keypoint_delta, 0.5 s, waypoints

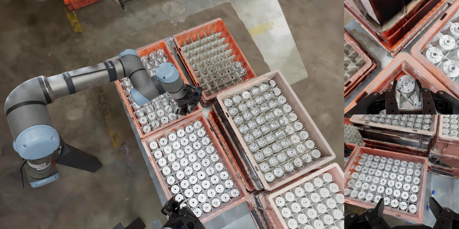R 60 845 -66, 39 85 34, 63 2 -77, 88. L 80 1063 368, 32 94 -12, -35 0 -94, 38. Camera 1265, 0 95 30, 100 0 0

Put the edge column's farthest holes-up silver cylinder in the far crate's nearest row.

L501502499513501537485501466
